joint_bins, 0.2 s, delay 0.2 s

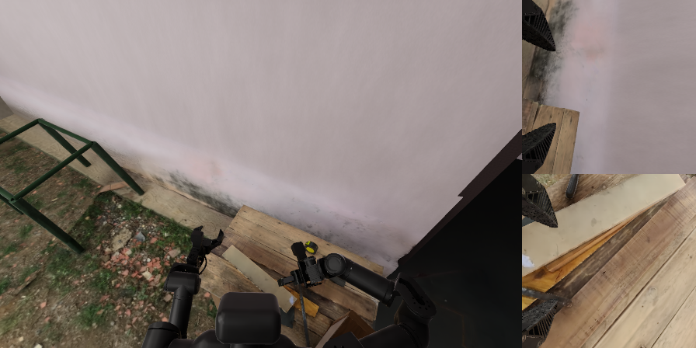R joints -77 -67 87 -123 -134 45 -48, 353 -161 108, 19 27 -94, 36 -91 -19, 95. L joints -2 10 2 -119 8 42 -5, 594 237 154, 95 -11 -28, -12 -99 -1, 95. Camera -63 -33 1232, 70 2 -71, 5 -100 2

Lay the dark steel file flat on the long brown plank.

102 129 164 123 111 119 120 255 128 128 128 128 128 128 128 255
